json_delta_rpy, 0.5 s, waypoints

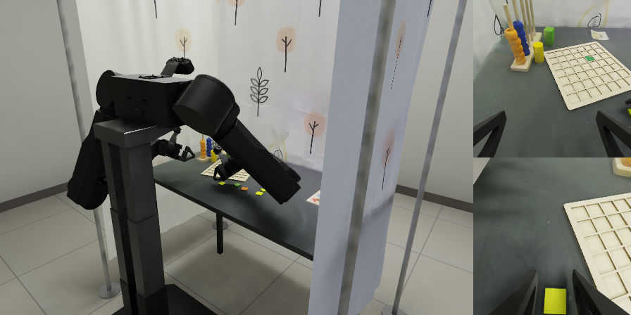R 373 112 34, 1 76 -65, 100 6 8, 37. L 331 275 113, 89 0 -45, 0 -100 0, 99. Camera -559 -776 589, 72 60 -34, 64 -77 0

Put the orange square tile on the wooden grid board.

{"right": {"position": {"x": 5.0, "y": -2.6, "z": 21.9}, "rotation": {"roll": 9.4, "pitch": -1.9, "yaw": -7.2}, "grip": 0.38}, "left": {"position": {"x": 0.2, "y": -0.1, "z": -0.1}, "grip": 0.96}}
